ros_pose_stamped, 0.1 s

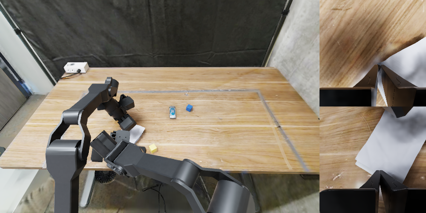R 353 201 50, 61 30 -73, 10 -95 -31, 0. L 509 196 33, 18 -26 -95, -78 -63 2, 3. Camera 33 23 635, 69 2 -72, 1 -100 -2
right_pose: {position: {x: 0.3529, y: 0.2014, z: 0.0503}, orientation: {x: -0.931, y: 0.006, z: -0.325, w: 0.165}}
right_gripper: {position: 0.0000}
left_pose: {position: {x: 0.5090, y: 0.1955, z: 0.0331}, orientation: {x: 0.891, y: -0.423, z: 0.141, w: 0.081}}
left_gripper: {position: 0.0028}

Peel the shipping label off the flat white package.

right_pose: {position: {x: 0.3537, y: 0.2028, z: 0.0483}, orientation: {x: -0.932, y: 0.004, z: -0.324, w: 0.162}}
left_pose: {position: {x: 0.5126, y: 0.1946, z: 0.0330}, orientation: {x: 0.892, y: -0.421, z: 0.142, w: 0.081}}
left_gripper: {position: 0.0000}
